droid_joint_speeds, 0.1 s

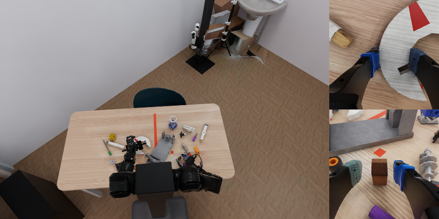R joints 3 46 -58 56 33 7 56, 211 -156 43, 74 58 -33, 62 -78 0, 44. L joints -20 -8 18 62 -22 27 52, 320 147 13, 31 9 -95, 27 -96 -1, 38. Camera -162 -38 1334, 50 -3 -86, -8 -100 -1

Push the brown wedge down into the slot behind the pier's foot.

[-0.01, 0.01, 0.01, 0.02, 0.01, 0.00, 0.00, 0.59, 0.00, 0.00, 0.00, 0.00, 0.00, 0.00, 0.00, 1.00]
